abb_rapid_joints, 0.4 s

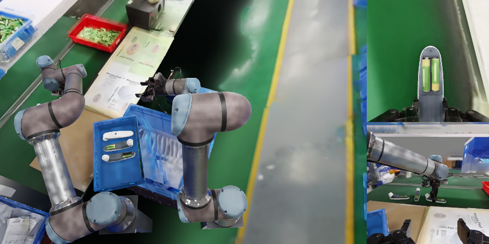R joints 92 -62 117 -183 -28 132, 566 144 293, 26 89 -37, 96 -28 0, 71. L joints 110 -21 44 -113 -90 -123, 760 662 13, 0 1 -100, -59 -81 0, 33. Camera -127 -50 1181, 49 -2 -87, -5 -100 0
T_ROB_R: MoveAbsJ [91.7,-62.1,117.2,-183.5,-27.8,132.5], vmax, fine, tool0;
T_ROB_R: g_MoveTo 70.7;
T_ROB_L: MoveAbsJ [110.3,-21.4,44.0,-112.7,-90.4,-123.2], vmax, fine, tool0;
T_ROB_L: g_MoveTo 33.0;

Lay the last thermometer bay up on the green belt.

T_ROB_R: g_MoveTo 70.5;
T_ROB_L: MoveAbsJ [110.4,-21.2,43.8,-112.8,-90.4,-123.2], vmax, fine, tool0;
T_ROB_L: g_MoveTo 54.3;
